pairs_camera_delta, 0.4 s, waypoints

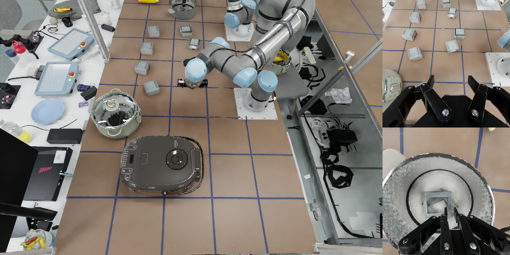R -66 -1082 1717, -4 48 88, -11 -87 47, 22. L 2 -212 1007, -5 -2 100, 100 1 5, 88. Camera 1033, 5 -48 -87

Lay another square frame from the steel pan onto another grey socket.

R: position x=+0 y=+7 z=+12 grip=+1 | L: rotation rx=+0.0 ry=+0.0 rz=-0.1
